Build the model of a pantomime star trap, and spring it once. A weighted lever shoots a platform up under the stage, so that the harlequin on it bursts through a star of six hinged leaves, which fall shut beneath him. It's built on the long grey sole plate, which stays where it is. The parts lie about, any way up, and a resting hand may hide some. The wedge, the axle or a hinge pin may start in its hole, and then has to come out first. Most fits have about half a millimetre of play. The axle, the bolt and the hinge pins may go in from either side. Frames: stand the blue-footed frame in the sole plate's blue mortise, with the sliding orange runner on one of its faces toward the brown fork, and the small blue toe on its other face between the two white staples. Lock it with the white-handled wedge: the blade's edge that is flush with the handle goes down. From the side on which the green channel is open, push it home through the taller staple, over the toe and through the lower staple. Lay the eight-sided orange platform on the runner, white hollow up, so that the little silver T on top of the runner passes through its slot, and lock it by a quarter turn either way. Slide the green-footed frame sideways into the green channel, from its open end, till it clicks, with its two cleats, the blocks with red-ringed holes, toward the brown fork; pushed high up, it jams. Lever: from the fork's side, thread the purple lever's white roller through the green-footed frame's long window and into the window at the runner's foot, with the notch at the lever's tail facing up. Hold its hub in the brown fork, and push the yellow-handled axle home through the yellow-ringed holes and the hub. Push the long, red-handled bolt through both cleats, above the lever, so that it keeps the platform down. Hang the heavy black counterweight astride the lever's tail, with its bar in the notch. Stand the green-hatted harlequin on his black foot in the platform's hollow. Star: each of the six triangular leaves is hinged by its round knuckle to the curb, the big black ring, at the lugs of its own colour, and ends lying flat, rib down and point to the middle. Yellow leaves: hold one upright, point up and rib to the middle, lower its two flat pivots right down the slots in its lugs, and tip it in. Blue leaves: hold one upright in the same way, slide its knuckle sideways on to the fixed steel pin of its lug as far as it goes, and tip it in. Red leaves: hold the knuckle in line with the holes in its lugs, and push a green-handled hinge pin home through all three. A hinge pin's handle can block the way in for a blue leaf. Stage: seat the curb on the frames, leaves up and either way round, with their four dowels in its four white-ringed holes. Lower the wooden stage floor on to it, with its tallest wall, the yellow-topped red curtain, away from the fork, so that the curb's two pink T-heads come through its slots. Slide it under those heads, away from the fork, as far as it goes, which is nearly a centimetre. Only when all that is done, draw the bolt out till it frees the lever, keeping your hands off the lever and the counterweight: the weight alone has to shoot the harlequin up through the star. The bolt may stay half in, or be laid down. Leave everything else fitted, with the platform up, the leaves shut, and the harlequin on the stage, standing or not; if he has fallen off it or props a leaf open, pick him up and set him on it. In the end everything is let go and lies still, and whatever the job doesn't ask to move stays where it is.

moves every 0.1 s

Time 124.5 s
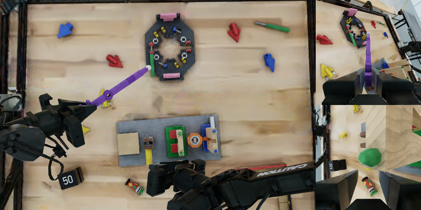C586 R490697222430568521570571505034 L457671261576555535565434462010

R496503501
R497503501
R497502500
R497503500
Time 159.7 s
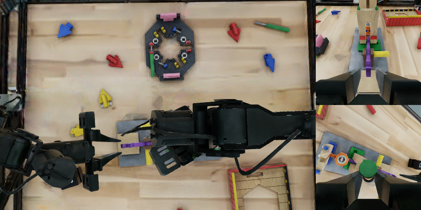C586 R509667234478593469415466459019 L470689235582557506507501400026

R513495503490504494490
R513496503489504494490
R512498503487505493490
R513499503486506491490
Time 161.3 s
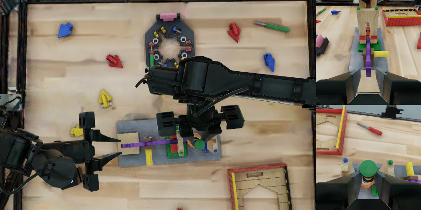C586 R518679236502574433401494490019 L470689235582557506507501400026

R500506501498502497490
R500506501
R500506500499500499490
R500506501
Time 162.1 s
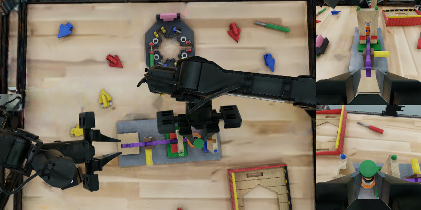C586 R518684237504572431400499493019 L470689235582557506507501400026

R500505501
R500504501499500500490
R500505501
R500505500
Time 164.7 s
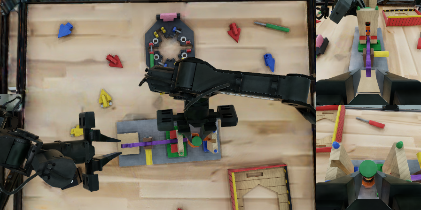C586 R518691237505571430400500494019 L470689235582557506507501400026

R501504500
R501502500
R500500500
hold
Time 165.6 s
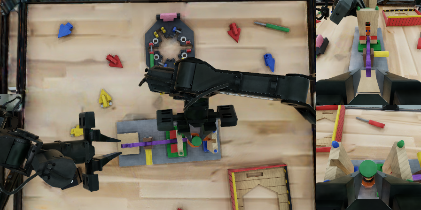C586 R518691237505571430400501494022 L470689235582557506507501400026

R500501500500500500506
hold
hold
hold
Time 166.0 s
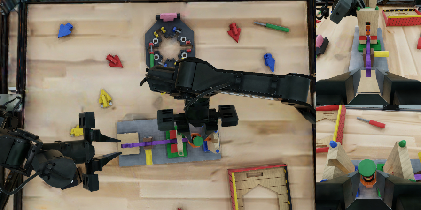C586 R518691237505571430400501494025 L470689235582557506507501400026

R500493504
R500486508
R498475513501501505500
R499467517503501508500
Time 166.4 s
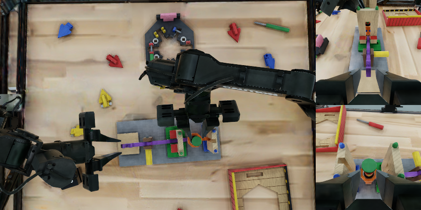C586 R518687240504571430400500494025 L470689235582557506507501400026

R501458519505502513509
R502453520507503517509
R504459513509500517506
R505468506510496516500
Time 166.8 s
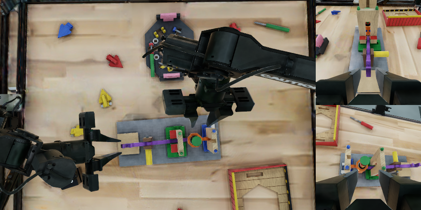C586 R518669247487576436402480496034 L470689235582557506507501400026

R505480497511492513500
R504487493512490511500
R503495489513488510500
R502498487512487509500
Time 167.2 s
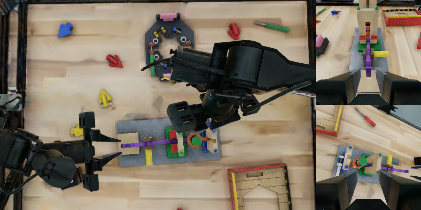C586 R519664244482584448409466475034 L470689235582557506507501400026

R501501487512487507500
R500502486511488506500
R500501490507491505500
R499502490506492504500
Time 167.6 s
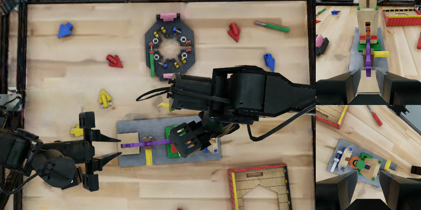C586 R519664240483588456417463458034 L470689235582557506507501400026

R498504489507491504500
R498504486508490504500
R497504488506492503500
R496504488505492502500
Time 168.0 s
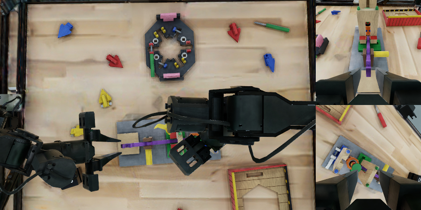C586 R518666235484591462424464446034 L470689235582557506507501400026

R494505488504492502500
R494505488504493503500
R496504490504495502500
R496504490503495501500
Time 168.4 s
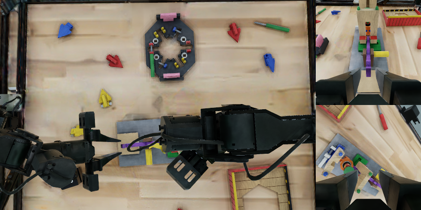C586 R516668230485593466431465437034 L470689235582557506507501400026

R495505489502495500500
R495507488502495500500
R495507488502495500500
R494506488502495501500
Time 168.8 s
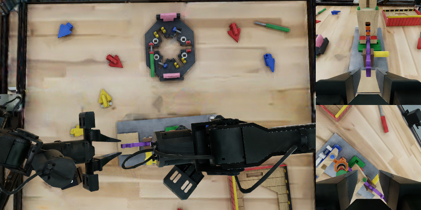C586 R514671225488594468436468430034 L470689235582557506507501400026

R494506488502495501500
R494507488502495500500
R497504493501497500500
R497504493500498500500
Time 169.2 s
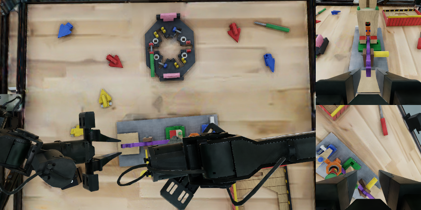C586 R512673221489594469440469426034 L470689235582557506507501400026

R496506491500498500500
R495508489501497500500
R496508489501496499500
R496508489501496499500
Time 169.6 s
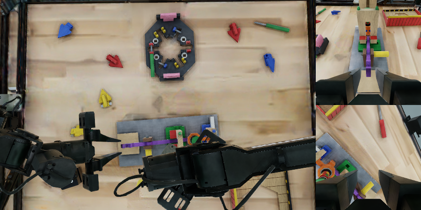C586 R511677217492595469443470423034 L470689235582557506507501400026

R495508489501497499500
R495508488501497499500
R496506490
R497507491500497499500
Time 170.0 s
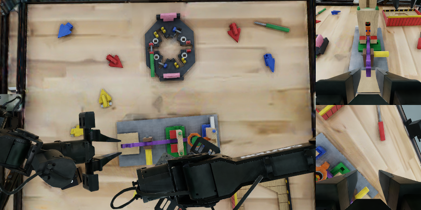C586 R509679213494595470446472421034 L470689235582557506507501400026

R497508490
R497509489501497499500
R498509489501497499500
R497509489500497499500
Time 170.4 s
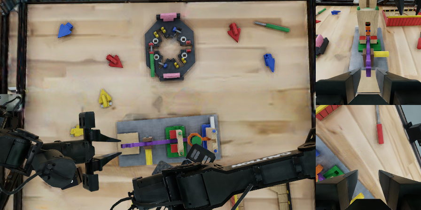C586 R508683209497595470449473419034 L470689235582557506507501400026

R497509489500498499500
R496509489500498499500
R497507491500498499500
R498508491501497499500
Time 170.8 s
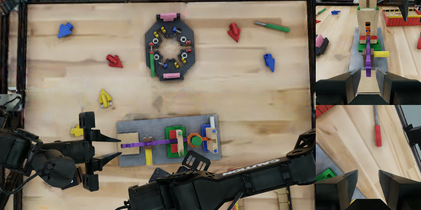C586 R507687205499596471450474417034 L470689235582557506507501400026

R499509490
R499510489500498499500
R499510489500498498500
R499509489500497499500
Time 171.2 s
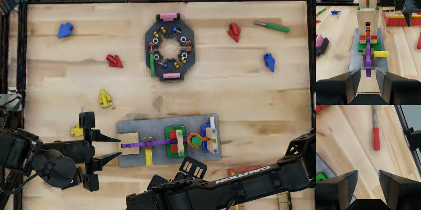C586 R507691200502596471453475415034 L470689235582557506507501400026

R499509489501497499500
R499510489501497499500
R499508491
R499509492500499499500
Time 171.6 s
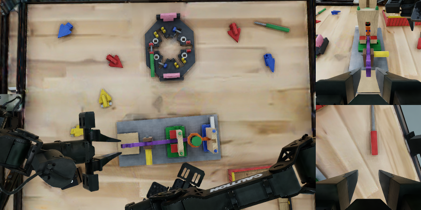C586 R507695196504596472456477413034 L470689235582557506507501400026

R500511491500498499500
R500511491
R501510491500498499500
R500509492
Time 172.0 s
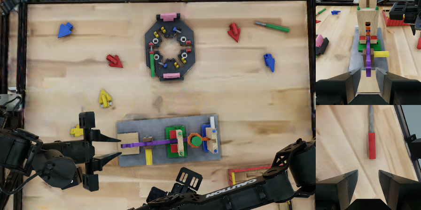C586 R507699193506596472457477412034 L470689235582557506507501400026

R500508493500498499500
R500507494
R500506494
R500506494501499500500
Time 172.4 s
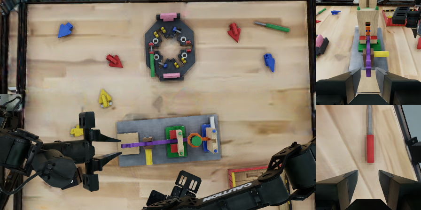C586 R507702190507596473459478411034 L470689235582557506507501400026

R500505495
R500505497
R501505498
R501505499
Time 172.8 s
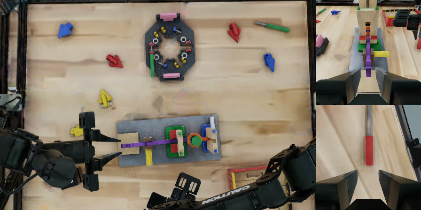C586 R507705189508596474460479411034 L470689235582557506507501400026

R500505499
R500504498
R500503498
R500505499500500499500
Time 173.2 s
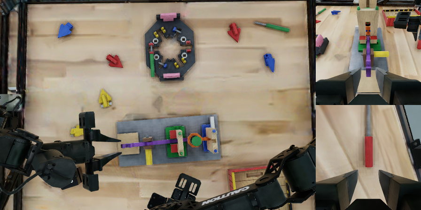C586 R507706189508596474460479411034 L470689235582557506507501400026

R500505499
R500504498
R501504498
R501505498
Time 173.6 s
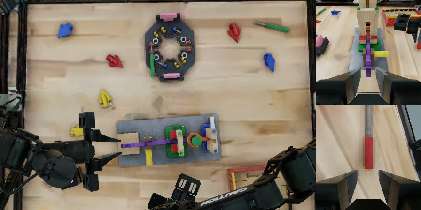C586 R507708188508596474460479411034 L470689235582557506507501400026

R501505499
R500503498
R500501499
hold
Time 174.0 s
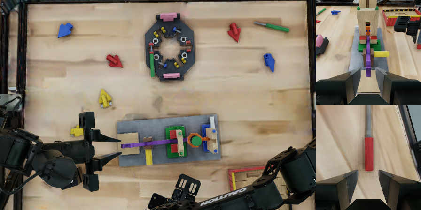C586 R508710188508596474460479411034 L470689235582557506507501400026

hold
hold
R500502499
R500503498
R500504499
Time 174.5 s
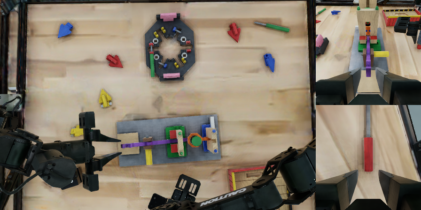C586 R508710187508596474460479411034 L470689235582557506507501400026

R501504499
R501505499
R501505499500499500500
R500505498
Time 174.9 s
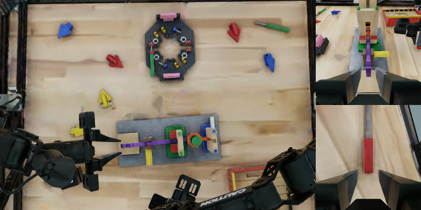C586 R508712187508596474460479411034 L470689235582557506507501400026

R500504498
R501505499
R501505499
R500505499
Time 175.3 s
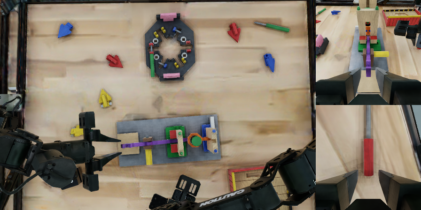C586 R508714186508596474460479411034 L470689235582557506507501400026

R500504499
R500504499
R501505499
R501505499
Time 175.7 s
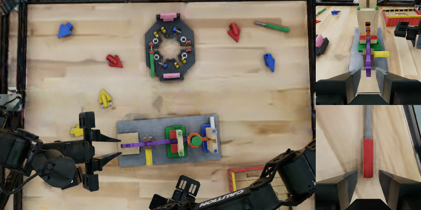C586 R508715186508596474461479411034 L470689235582557506507501400026

R501505498
R500503499
hold
R500500500500500500466
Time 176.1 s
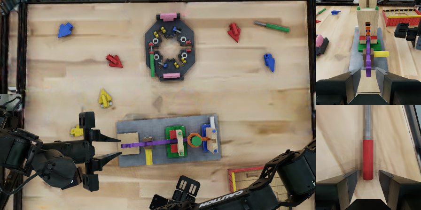C586 R508716185508596474461479411028 L470689235582557506507501400026

R500500500500500500466
R500500500500500500478
R500500500500500500485
R500500500500500500485
R500500500500500500485
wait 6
R500492500
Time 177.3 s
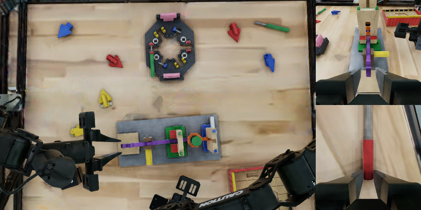C586 R508716185508596474461479411017 L470689235582557506507501400026

R500483500
R500478502501494502490
R501476504502488505490
R501483505504484507490
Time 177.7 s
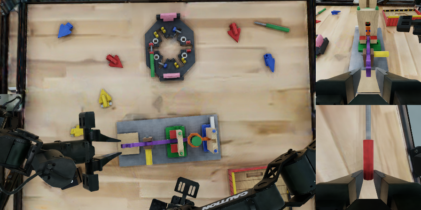C586 R508709186508596475468479408017 L470689235582557506507501400026

R500490504505483508490
R500494504505482507490
R501495504505481507490
R500496505504482507490
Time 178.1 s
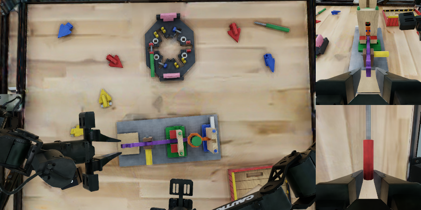C586 R508705188504598483497483401017 L470689235582557506507501400026

R500499505505482507490
R500499504505482506490
R500499504506481506490
R500498504506481505490
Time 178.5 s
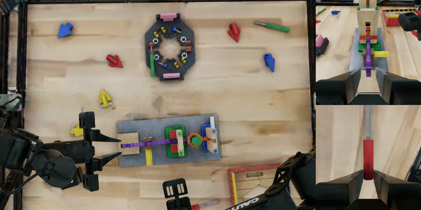C586 R508705189499599490523490403017 L470689235582557506507501400026

R500498505506481505490
R499498505506481505490
R499499505506482505490
R499498504506482505490
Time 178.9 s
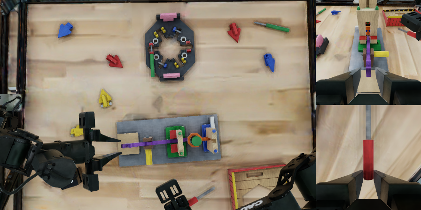C586 R508704192495600497548500412017 L470689235582557506507501400026

R500498505507482504490
R500497505507481504490
R499497505507481504490
R499497505507482503490
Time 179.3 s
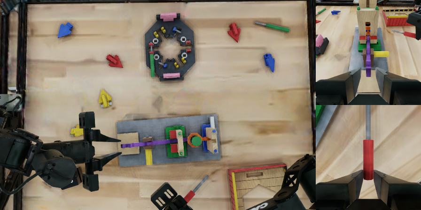C586 R507703193490599503569510428017 L470689235582557506507501400026

R500497504507482503490
R499496504508482503490
R499497505508481503490
R499496505508481502490
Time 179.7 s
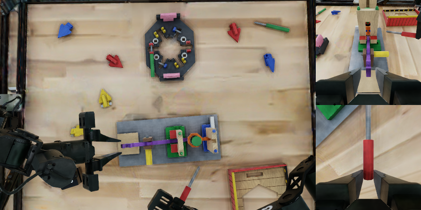C586 R507702195485598510584518449017 L470689235582557506507501400026

R500497505508482501490
R499495505509482502490
R500496504509482502490
R499496505509482501490
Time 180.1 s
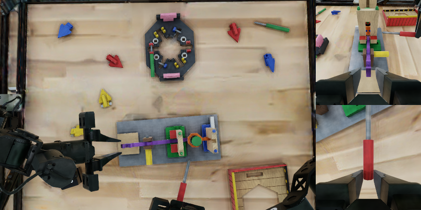C586 R507700197480597516594524474017 L470689235582557506507501400026

R499497504509482501490
R499499504509482501490
R499502504510482500490
R499503502506489500490
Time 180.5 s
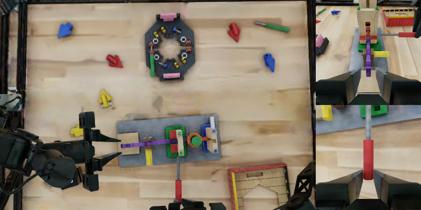C586 R506700199476595522597525498017 L470689235582557506507501400026

R500504501503496500490
R500505501
R500504500501499500490
R500505500501498500490
